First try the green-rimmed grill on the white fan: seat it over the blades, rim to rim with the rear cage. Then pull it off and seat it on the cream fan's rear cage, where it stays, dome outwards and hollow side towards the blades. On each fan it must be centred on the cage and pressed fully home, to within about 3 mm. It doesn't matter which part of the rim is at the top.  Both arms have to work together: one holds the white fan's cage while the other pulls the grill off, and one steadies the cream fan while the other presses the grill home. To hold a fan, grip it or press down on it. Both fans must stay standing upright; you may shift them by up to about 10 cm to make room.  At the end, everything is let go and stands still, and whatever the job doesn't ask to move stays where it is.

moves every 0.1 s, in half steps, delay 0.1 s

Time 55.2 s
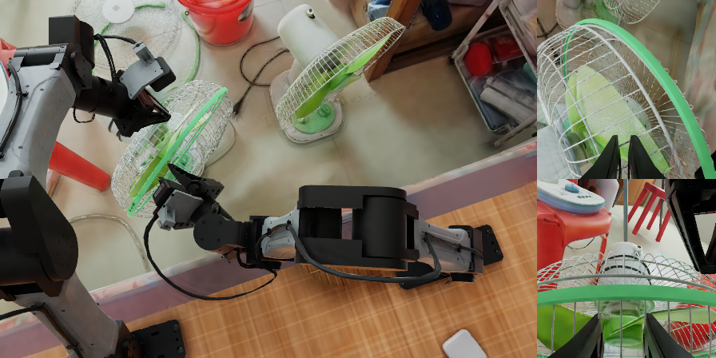C576 R454688305430516570560460569030 L454680329556582511553475419009

R496480499500500508490 L495524485488502508500
R496480497500500510490 L495524485488500508500
R496480499500500508490 L495524485488500508500
R496480499500500508490 L495524485488502508500
R496480499500500508490 L495524485488502508500
R493482496501502506490 L495524485488500508500
R487482493500502502490 L495524485488500508500
R487484493 L495524485488502508500
R488486498 L495524485488500508500
R490488500 L495524485488500508500
R490488500 L495524485488502508500
R490490500 L495524485488502508500
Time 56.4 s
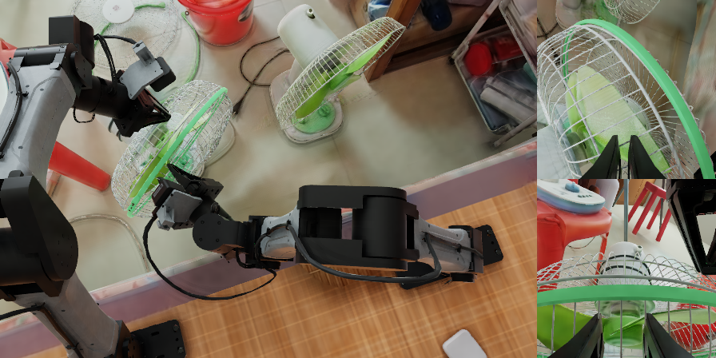C576 R454688305430516570560460569030 L454680329556582511553475419009

R488492500 L495524485488500508500
R488492500 L495524485488500508500
R488494500 L495524485488502508500
R487494502 L495524485488502508500
R487496502 L495524485488502508500
R487496502 L495524485488500508500
R485496501 L495524485488500508500
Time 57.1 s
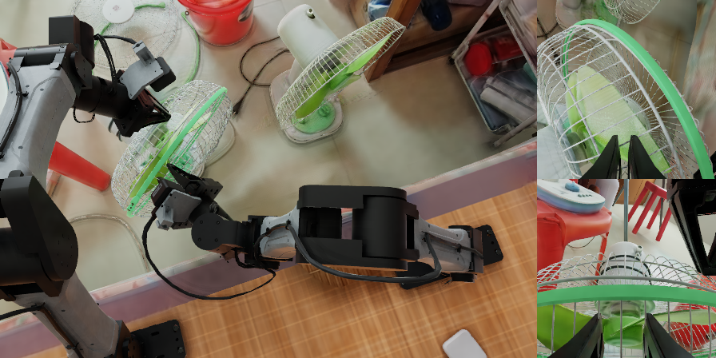C576 R453688305431516570560460569030 L454680329556582511553475419009

R485496501 L495524485488500508500
R487494504 L495524485488502508500
R487496502 L495524485488502508500
R488496500 L495524485488500508500
